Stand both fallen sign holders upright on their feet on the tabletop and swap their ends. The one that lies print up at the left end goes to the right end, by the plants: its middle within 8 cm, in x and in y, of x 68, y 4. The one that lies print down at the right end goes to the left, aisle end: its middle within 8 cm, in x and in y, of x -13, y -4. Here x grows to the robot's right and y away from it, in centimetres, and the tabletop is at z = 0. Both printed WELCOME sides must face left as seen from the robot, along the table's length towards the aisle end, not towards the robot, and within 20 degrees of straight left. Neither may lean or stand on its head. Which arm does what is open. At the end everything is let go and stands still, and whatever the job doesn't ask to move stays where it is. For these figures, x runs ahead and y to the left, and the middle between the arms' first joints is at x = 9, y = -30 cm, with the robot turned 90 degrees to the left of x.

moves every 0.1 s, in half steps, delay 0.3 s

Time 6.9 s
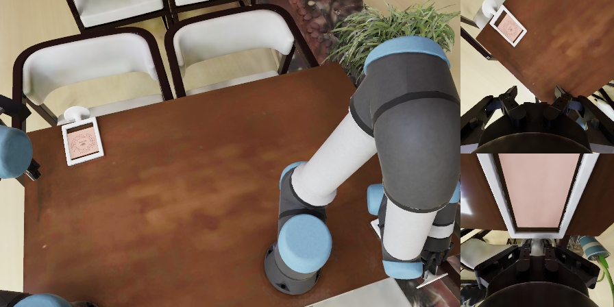C558 R639744305518588455593500537023 L386675345501600498590498457085

R504474500
R504474498
R506466499
R506466501
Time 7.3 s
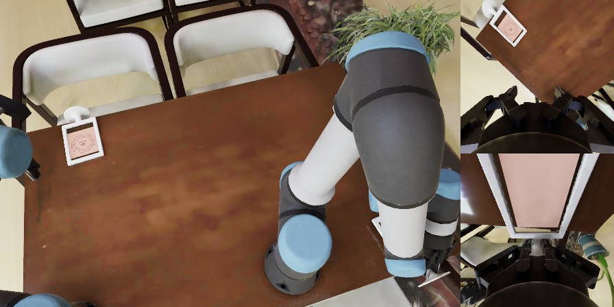C558 R638741305517588455593500537023 L386675345501600498590498457085

R506464501
R504466500
R504478498
R504490500
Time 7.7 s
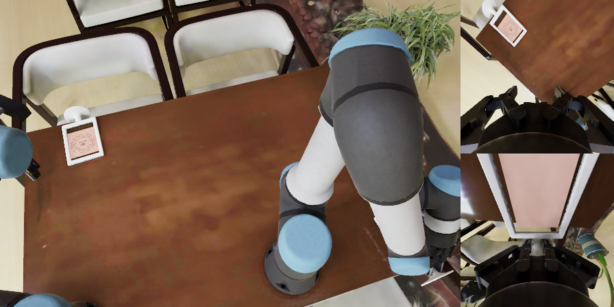C558 R638734305517588455593500537023 L386675345501600498590498457085

R504496500
R504496500
R504496498
R504496500
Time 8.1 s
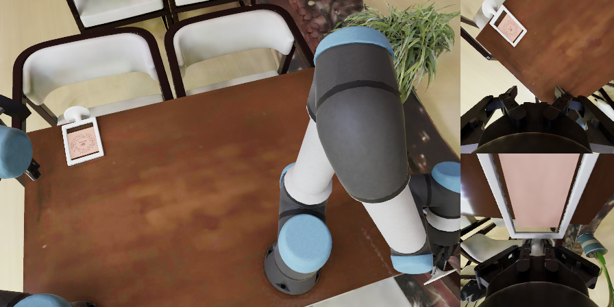C558 R639732305518588455593500537023 L386675345501600498590498457085

R504496500
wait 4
R503500508
R509498537504494496490
R517496578511488491490
R521490624519480488490
R517486666525476486490
R503480705531470487490
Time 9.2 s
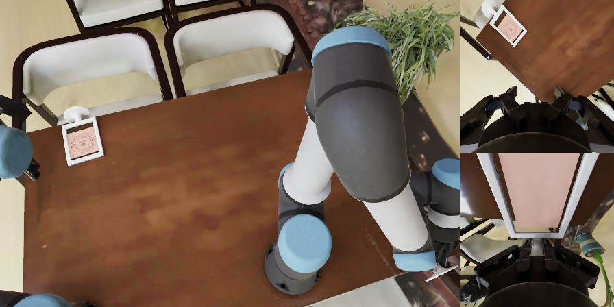C558 R640732311521588458592497540023 L386675345501600498590498457085

R478476733537466489490
R448468754541464494490
R413462763542462498490
R377454766544460502490
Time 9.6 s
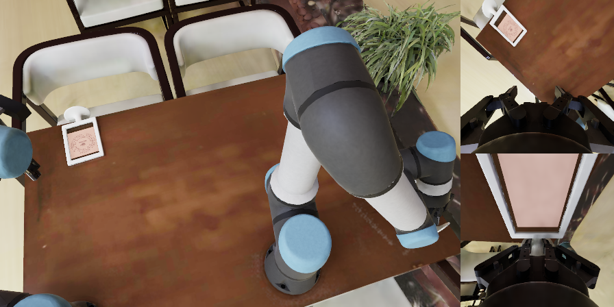C558 R640728350535592483581479555023 L386675345501600498590498457085

R340450752543458508490
R310446731543458514490
R286444701538460520490
R277442668534462523490
